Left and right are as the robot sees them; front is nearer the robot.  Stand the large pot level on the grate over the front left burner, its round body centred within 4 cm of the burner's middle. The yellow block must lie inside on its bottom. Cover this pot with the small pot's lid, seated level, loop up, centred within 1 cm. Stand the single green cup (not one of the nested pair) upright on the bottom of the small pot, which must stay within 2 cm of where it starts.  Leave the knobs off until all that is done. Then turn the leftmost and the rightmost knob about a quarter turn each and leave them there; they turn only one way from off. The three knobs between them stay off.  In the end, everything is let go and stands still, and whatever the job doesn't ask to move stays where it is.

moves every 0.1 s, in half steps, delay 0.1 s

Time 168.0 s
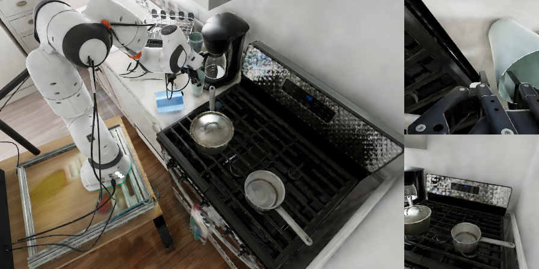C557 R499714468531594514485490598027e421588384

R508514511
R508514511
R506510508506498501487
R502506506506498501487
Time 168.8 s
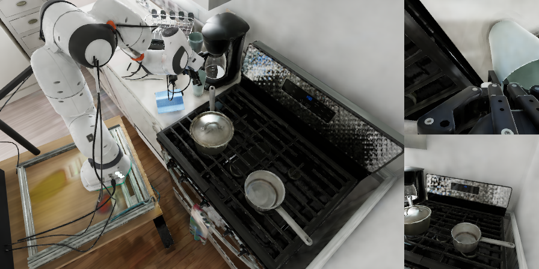C557 R500716469531594514485490598005e423589385

R498500504506498501494
R498500504507498500494
R497502502
hold
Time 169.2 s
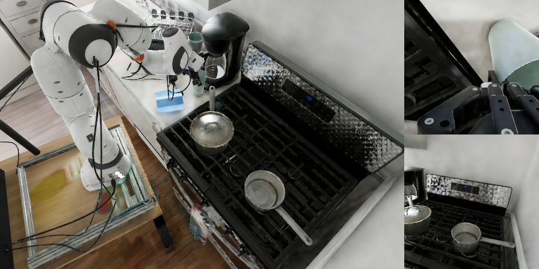C557 R500717469531594515485490598005e423589385

hold
R496500501
R496500501
R496500501
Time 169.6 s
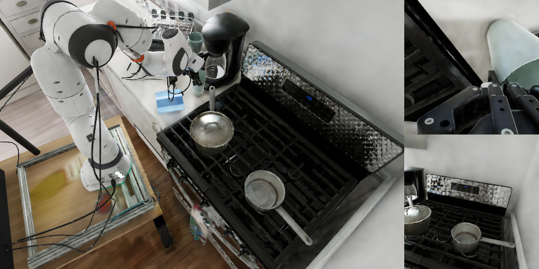C557 R500717469531593517485488598005e423589385

R494474499
R495448496
R494404482500502500495
R494366465497506500495
R491346437497512500495
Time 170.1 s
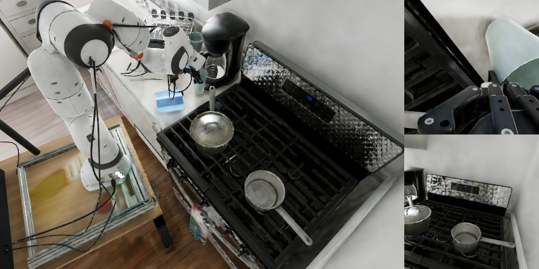C557 R501711469531593518486486598005e420588383

R486342416496518501495
R485350399496522501495
R487364388494524502495
R498386372495526504495
